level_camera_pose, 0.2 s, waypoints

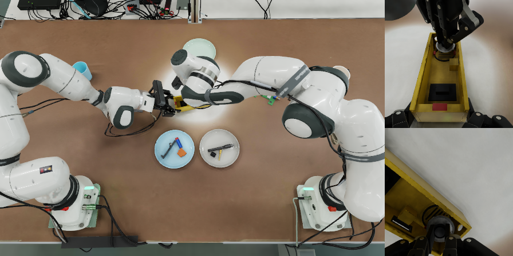R 48 1012 545, 28 96 6, 51 -20 84, 19. L -82 1037 518, 78 60 17, 21 0 -98, 71. Camera 1055, -1 94 35, 100 1 0
R512753386528596506551480584019 L480759379578560517521500402071

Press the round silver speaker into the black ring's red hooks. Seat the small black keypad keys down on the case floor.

R511756387528596506552480583000 L480761379578560517521500402031
